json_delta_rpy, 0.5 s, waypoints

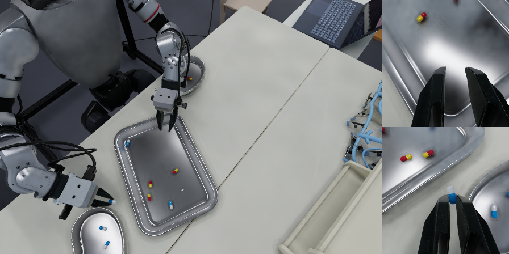R 315 -248 56, 62 31 -72, 43 -90 -2, 7. L 288 -23 55, 34 -66 -67, -87 -48 3, 21. Camera 503 -177 563, -28 35 -89, 77 64 1

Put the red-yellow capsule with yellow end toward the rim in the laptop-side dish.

{"right": {"position": {"x": 14.2, "y": -50.2, "z": -1.3}, "rotation": {"roll": -1.2, "pitch": 1.9, "yaw": -4.7}, "grip": 0.04}, "left": {"position": {"x": 30.9, "y": -66.9, "z": -3.2}, "rotation": {"roll": 0.4, "pitch": -1.8, "yaw": 2.3}}}
